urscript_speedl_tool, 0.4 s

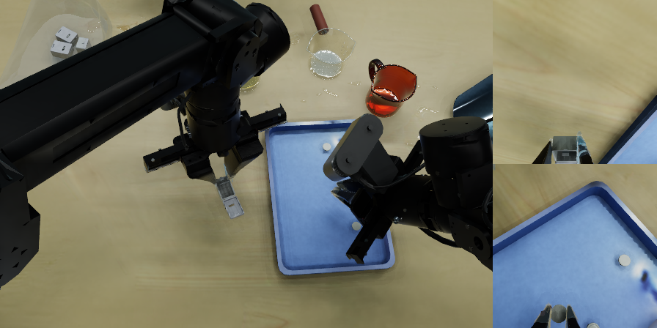R 146 668 254, -57 73 38, 57 1 82, 10. L -5 660 269, 6 98 -18, 92 2 40, 17. Camera 711, 4 92 40, 100 -4 0

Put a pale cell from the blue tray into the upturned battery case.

speedl(in_tool([0.100, -0.033, -0.070, 0.00, 0.00, 0.00]), a=5) # right
rq_move(244) # right
speedl(in_tool([0.004, 0.016, -0.002, -0.18, -0.26, -0.64]), a=5) # left
rq_move(246) # left
